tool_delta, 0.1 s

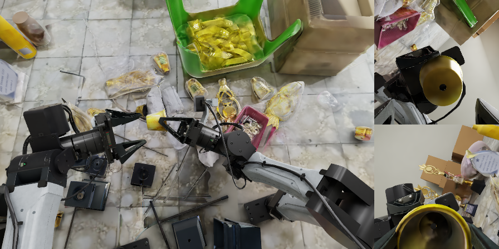R -55 497 163, -92 -23 32, -11 93 35, 57. L -119 485 136, 86 34 38, -5 -69 73, 72. Camera 765, 0 96 29, 100 0 0

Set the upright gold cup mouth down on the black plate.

R500500500500500500459 L498508523499504501498
